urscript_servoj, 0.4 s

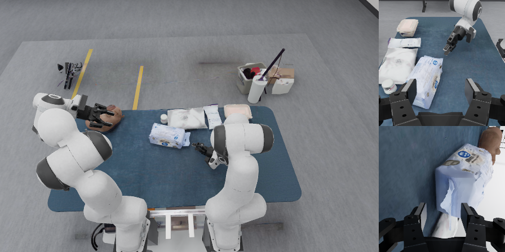R joints 6 18 -8 -154 120 115 45, 437 -107 69, 53 75 -39, 10 41 91, 43. L joints -4 4 43 -115 -48 76 89, 449 354 368, 3 -87 -50, -100 -4 0, 59. Camera -199 -46 1258, 56 -1 -83, -1 -100 1
servoj([0.1031, 0.3167, -0.1405, -2.6877, 2.0911, 2.0137, 0.7890]) # right
rq_move(127) # right
servoj([-0.0691, 0.0665, 0.7459, -2.0038, -0.8348, 1.3284, 1.5476]) # left
rq_move(78) # left

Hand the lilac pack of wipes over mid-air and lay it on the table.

servoj([0.1236, 0.3625, -0.0989, -2.6394, 2.1546, 2.0313, 0.7802]) # right
